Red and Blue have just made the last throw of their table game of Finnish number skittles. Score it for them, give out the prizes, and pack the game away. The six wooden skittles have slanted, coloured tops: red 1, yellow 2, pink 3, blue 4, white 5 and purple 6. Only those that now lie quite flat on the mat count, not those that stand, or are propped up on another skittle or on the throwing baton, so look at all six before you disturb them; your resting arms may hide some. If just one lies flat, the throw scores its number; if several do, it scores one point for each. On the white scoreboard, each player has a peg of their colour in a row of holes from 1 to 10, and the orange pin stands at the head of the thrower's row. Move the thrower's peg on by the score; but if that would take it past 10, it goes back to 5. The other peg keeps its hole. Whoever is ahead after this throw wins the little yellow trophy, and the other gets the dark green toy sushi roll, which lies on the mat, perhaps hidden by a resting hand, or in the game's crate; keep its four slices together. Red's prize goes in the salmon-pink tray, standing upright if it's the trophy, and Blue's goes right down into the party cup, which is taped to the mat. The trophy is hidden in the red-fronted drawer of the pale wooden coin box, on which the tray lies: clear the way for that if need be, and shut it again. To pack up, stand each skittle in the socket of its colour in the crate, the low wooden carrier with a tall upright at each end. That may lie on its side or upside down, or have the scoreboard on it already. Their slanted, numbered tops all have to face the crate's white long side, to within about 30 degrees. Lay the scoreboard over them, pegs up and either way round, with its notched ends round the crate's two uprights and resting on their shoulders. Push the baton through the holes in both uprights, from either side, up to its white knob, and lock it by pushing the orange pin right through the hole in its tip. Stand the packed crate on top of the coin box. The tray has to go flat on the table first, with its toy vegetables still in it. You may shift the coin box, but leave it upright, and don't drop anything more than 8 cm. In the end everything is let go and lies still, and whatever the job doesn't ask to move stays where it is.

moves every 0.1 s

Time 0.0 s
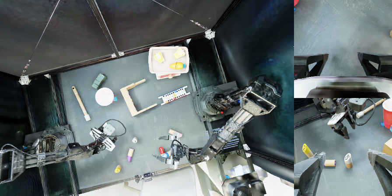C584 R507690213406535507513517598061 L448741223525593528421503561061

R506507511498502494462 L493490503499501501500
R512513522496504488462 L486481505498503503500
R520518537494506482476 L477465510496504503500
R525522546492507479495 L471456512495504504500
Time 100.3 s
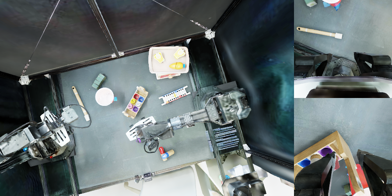C584 R486718234480598501414483453029 L410688237508600506438500579046

R505512439477536484500
R504514448480531486500
R503515457482527488500
R502513470487520492500
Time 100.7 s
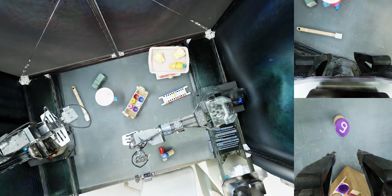C584 R488723219493599484401492492029 L410688237508600506438500579046

R502511480490514494500
R501505488494507497500
R500502493497503499500
R501500495
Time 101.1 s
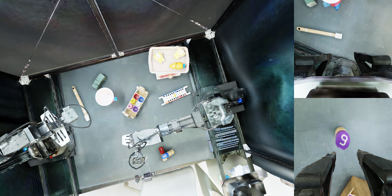C584 R488726216495598479400495500029 L410688237508600506438500579046

R501500496
R501500497
R501500497
R501500498
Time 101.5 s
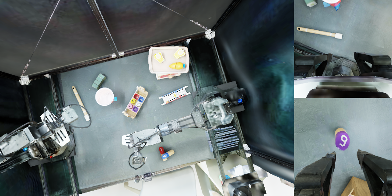C584 R488726216495598479400495501029 L410688237508600506438500579046

hold
hold
hold
R501510497501500499517
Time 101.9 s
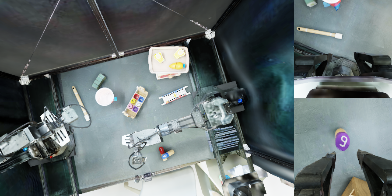C584 R488726215495598478400495502032 L410688237508600506438500579046

R502520494502500498517
R502528493502499497510
R502530492501498497500
R502527494501498497500
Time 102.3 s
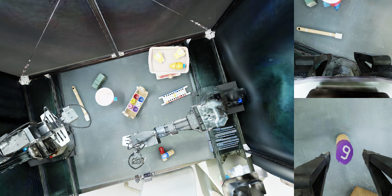C584 R488735213498598480400498502045 L410688237508600506438500579046

R502523496
R502513497
R502506497
R502502499
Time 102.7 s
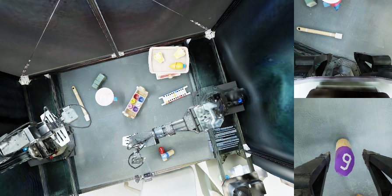C584 R488739212499598480400499502045 L410688237508600506438500579046

R503502499
R503501499
R503501499
R502501500
hold
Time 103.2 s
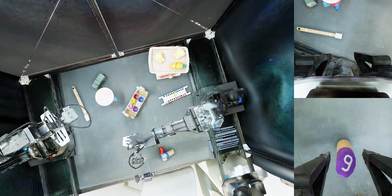C584 R488739212499598480400499501045 L410688237508600506438500579046

hold
hold
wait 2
R500499500500500499460
R500499500500500499460
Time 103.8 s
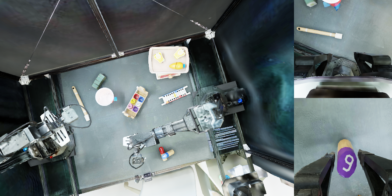C584 R488739212500598480400500500028 L410688237508600506438500579046

R499499500500500500468
R498499499499500500476
R498499500499501500476
R498499500500501500476
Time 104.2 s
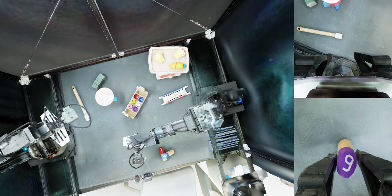C584 R489739212500598480400500500024 L410688237508600506438500579046

R498488500
R498476499500500501490
R498464500500502501490
R498454501499504502490
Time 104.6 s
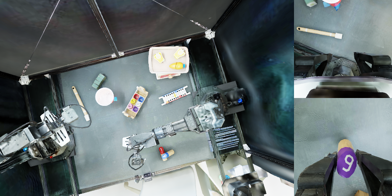C584 R489733212502598481400502501024 L410688237508600506438500579046

R496441507499511503490
R495433513500517504490
R494429524500522504490
R493429533500526504490
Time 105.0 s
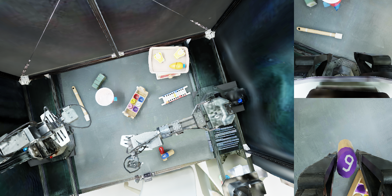C584 R488714216496598482402500521024 L410688237508600506438500579046

R492436544499530504490
R491442550499533504490
R490455556499536504490
R491466559499538504490
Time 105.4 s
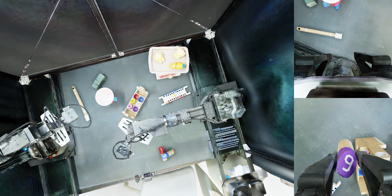C584 R485698233487598485419499559024 L410688237508600506438500579046

R491486558498538505490
R492503557498537505490
R494523549498533504490
R496535543498530504490
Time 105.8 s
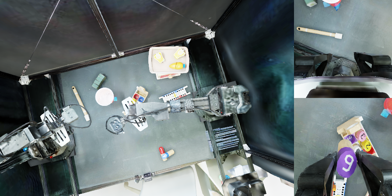C584 R482701251477597490452498588024 L410688237508600506438500579046

R498544530498525504490
R499548521498521504490
R500543511499512501490
R501536506500505497490
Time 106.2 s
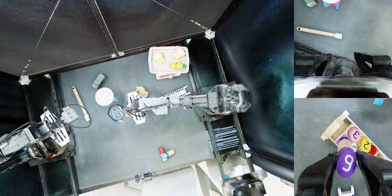C584 R481715256473596493471499596024 L410688237508600506438500579046

R502535504501502495490
R502535504501501494490
R502531504501501495490
R502526504501501496490
